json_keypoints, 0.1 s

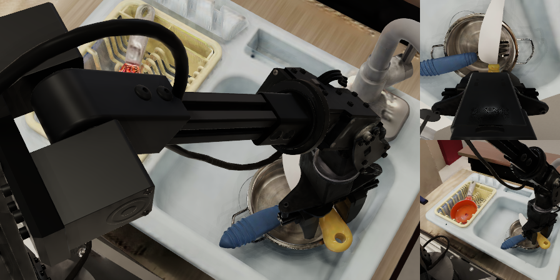R 213 -159 47, -11 -11 -99, 80 -60 -2, 34. Camera 3 -154 610, 36 21 -91, 50 -86 0
{"arm": {"points": [226.4, -146.0, 165.9, 191.0, -143.3, 48.1, 234.7, -175.7, 46.8]}}

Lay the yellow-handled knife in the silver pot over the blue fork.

{"arm": {"points": [221.9, -140.7, 209.8, 187.5, -138.3, 91.6, 232.3, -171.4, 91.0]}}
